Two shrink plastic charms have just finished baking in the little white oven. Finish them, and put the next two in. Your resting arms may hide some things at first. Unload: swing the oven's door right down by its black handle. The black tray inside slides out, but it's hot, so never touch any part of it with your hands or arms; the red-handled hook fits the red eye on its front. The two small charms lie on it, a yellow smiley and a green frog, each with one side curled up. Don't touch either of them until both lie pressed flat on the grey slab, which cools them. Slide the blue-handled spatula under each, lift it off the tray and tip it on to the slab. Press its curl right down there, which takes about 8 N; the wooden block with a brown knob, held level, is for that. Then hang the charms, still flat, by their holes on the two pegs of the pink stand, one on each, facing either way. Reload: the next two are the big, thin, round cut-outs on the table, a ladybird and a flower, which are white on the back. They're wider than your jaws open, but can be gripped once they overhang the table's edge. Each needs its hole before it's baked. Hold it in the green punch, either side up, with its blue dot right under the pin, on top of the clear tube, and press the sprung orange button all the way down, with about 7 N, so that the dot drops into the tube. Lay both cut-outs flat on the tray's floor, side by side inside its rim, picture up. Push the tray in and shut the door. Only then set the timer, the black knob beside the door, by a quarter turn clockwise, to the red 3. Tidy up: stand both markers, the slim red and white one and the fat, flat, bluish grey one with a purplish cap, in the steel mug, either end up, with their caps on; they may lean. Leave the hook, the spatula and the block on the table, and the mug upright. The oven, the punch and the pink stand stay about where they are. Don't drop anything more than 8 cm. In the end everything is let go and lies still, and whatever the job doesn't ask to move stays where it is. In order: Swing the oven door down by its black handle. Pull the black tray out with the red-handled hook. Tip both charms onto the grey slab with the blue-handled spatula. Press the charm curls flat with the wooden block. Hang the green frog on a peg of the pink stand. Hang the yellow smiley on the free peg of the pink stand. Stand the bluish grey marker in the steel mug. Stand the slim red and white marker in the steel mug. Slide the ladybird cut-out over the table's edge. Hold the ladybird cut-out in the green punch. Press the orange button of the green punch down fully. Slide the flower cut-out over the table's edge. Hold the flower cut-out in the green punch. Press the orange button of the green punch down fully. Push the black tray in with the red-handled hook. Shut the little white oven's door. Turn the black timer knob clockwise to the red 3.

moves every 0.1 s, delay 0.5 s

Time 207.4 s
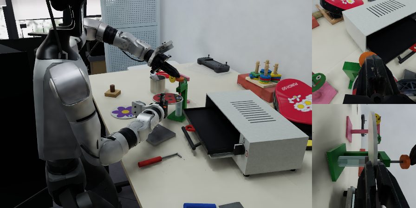C525 R509609488537505593501400505004e466604403 L521587494580546462457500410000e439548514

L498519502501500503500
L498520502501500503500
L497520502501499503500e501512502
L495524502502499505500e501512502
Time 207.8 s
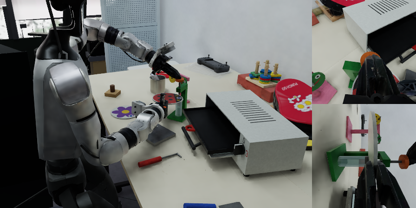C525 R509609488537505593501400505004e466604403 L522589494580547462458499409000e440549514

L498513501502500503500
L496513502502500505500
L496513502501500505500
L495513502501500505500
